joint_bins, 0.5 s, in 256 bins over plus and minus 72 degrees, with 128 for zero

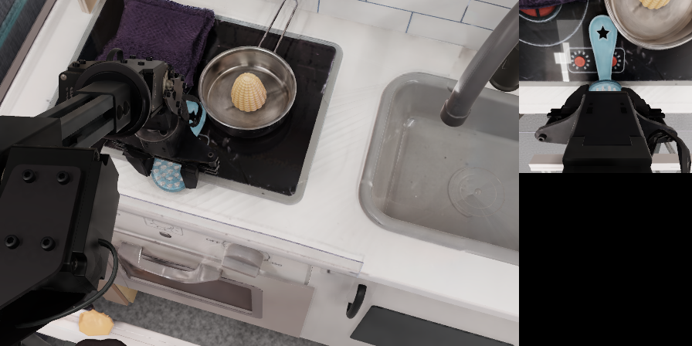R joints 14 3 46 4 40 9, 222 57 90, 2 0 -100, 2 -100 1, 41. Camera -1 -104 659, 39 12 -91, 30 -95 0

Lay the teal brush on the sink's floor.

122 118 125 127 142 123 125
